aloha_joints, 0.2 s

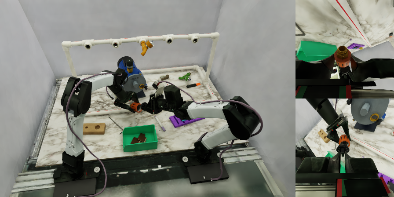R joints 38 65 28 18 -8 15, 254 -59 160, 64 69 -33, 63 -72 -28, 9. L joints -31 115 91 -54 24 -83, 311 4 110, -5 -44 -90, 77 -59 25, 52. Camera -425 22 886, 71 -9 -70, -12 -99 0
[-0.547, 2.014, 1.581, -0.934, 0.420, -1.449, 0.60, 0.667, 1.143, 0.483, 0.317, -0.133, 0.254, 0.10]

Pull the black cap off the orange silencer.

[-0.545, 2.016, 1.579, -0.927, 0.436, -1.445, 0.12, 0.656, 1.130, 0.456, 0.285, -0.150, 0.245, 0.00]
